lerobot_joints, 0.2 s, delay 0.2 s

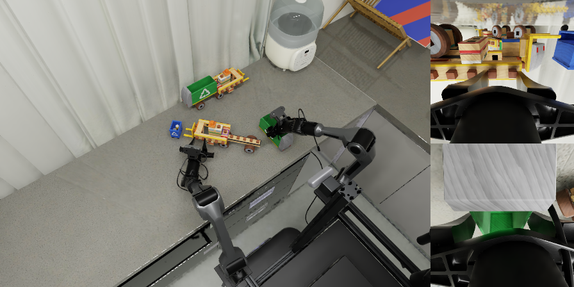R joints 15 89 -54 -31 27 43, 385 -247 76, 61 -1 -79, 3 100 0, 77. L joints -7 130 -73 46 -59 -26, 536 101 75, 67 -75 0, 75 67 -1, 44. Camera -135 486 1302, 43 -30 -85, -58 -81 0
{"right_j1.pos": 15.4, "right_j2.pos": 89.4, "right_j3.pos": -53.7, "right_j4.pos": -30.9, "right_j5.pos": 27.5, "right_j6.pos": 43.1, "right_grip.pos": 90, "left_j1.pos": -7.4, "left_j2.pos": 130.0, "left_j3.pos": -72.9, "left_j4.pos": 46.0, "left_j5.pos": -59.1, "left_j6.pos": -26.4, "left_grip.pos": 51}

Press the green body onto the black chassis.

{"right_j1.pos": 15.2, "right_j2.pos": 89.4, "right_j3.pos": -53.8, "right_j4.pos": -30.6, "right_j5.pos": 27.8, "right_j6.pos": 42.8, "right_grip.pos": 87, "left_j1.pos": -7.4, "left_j2.pos": 130.0, "left_j3.pos": -72.9, "left_j4.pos": 46.0, "left_j5.pos": -59.1, "left_j6.pos": -26.4, "left_grip.pos": 0}
